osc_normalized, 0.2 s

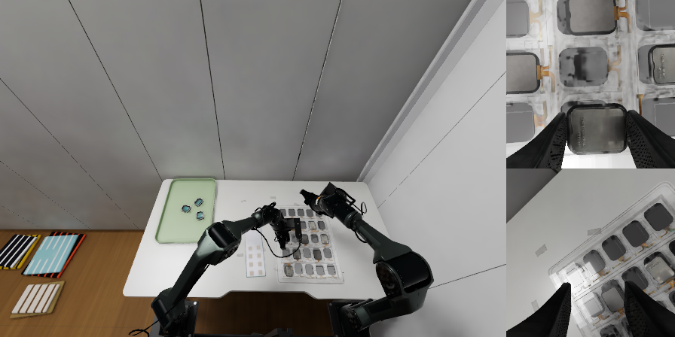R 397 -209 196, 53 6 -85, -50 -79 -37, 39. L 311 -114 44, -1 -41 -91, -100 2 0, 42. Camera -78 52 977, 65 0 -76, 1 -100 1

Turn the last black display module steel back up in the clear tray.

[0.000, 0.000, 0.000, 0.001, 0.001, -0.003, 0.23, -0.003, 0.000, -0.001, 0.004, -0.002, 0.000, 0.39]
